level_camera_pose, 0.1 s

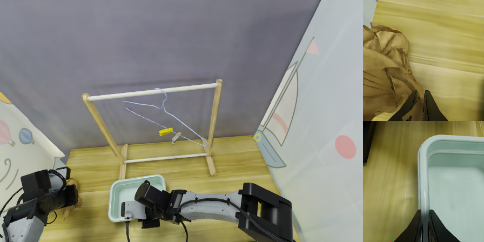R -181 753 173, -67 74 -1, -13 -11 98, 9. L -435 711 246, -13 85 51, 97 0 24, 9. Camera 839, -2 77 64, 100 3 0
R455688293433574499487489598009 L391678311487585551597500524009

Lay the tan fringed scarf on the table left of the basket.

R456691293436577499486490599005 L397675315488585551597499524000
